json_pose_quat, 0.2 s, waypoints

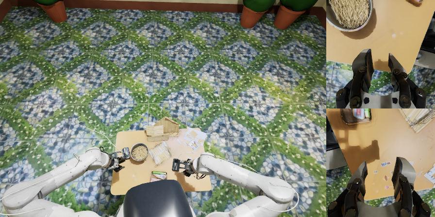R 297 -154 108, 7 40 -91, 99 -15 1, 49. L 310 220 122, 6 -47 -88, -94 -32 10, 29. Camera 72 -11 1275, 49 -1 -87, 1 -100 2
{"right": {"position": [0.297, -0.154, 0.108], "rotation": [0.133, -0.742, -0.636, -0.162], "gripper": 0.049}, "left": {"position": [0.310, 0.220, 0.122], "rotation": [0.180, 0.794, -0.557, 0.165], "gripper": 0.029}}

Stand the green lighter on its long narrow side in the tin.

{"right": {"position": [0.298, -0.166, 0.113], "rotation": [0.136, -0.744, -0.633, -0.167], "gripper": 0.050}, "left": {"position": [0.309, 0.221, 0.122], "rotation": [0.183, 0.798, -0.552, 0.162]}}
